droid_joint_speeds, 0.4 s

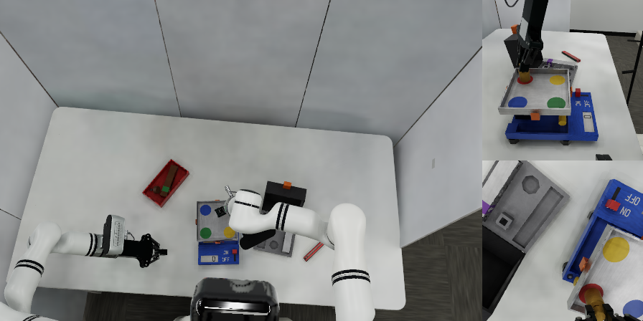R joints 81 101 -141 -74 -117 -71 49, 380 31 134, 27 16 -95, -52 86 0, 15. L joints -6 -76 112 72 62 72 -74, 239 207 120, 6 -76 -64, -100 -7 0, 2. Camera 53 -22 1323, 37 2 -93, 6 -100 0

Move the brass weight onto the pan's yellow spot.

[0.00, 0.01, -0.01, -0.01, -0.03, -0.01, 0.04, 0.57, 0.00, 0.00, 0.00, 0.00, 0.00, 0.00, 0.00, 0.98]
